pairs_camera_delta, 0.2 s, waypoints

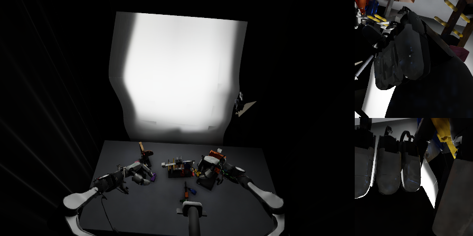R 137 343 1136, -86 51 5, 30 57 -76, 18, tips 32 97 74, 33 52 79, 25 75 10, 40 75 -2, 55 74 -17. L -155 342 1038, 99 1 -14, 14 -33 94, 44, tips 33 -109 71, 34 -39 74, 16 -73 11, 30 -72 -4, 44 -72 -18. Camera 1166, 3 -68 -73

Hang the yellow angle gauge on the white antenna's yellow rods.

R: position x=-18 y=+7 z=-20 rotation rx=-14.6 ry=-2.9 rz=+13.0 grip=-18 thumb thumb_x=+0 thumb_y=+0 thumb_z=+0 index index_x=+0 index_y=+0 index_z=+0 | L: position x=+0 y=+0 z=+0 rotation rx=-0.3 ry=-0.3 rz=-0.1 grip=-1 thumb thumb_x=+0 thumb_y=+0 thumb_z=+0 index index_x=+0 index_y=-1 index_z=+0
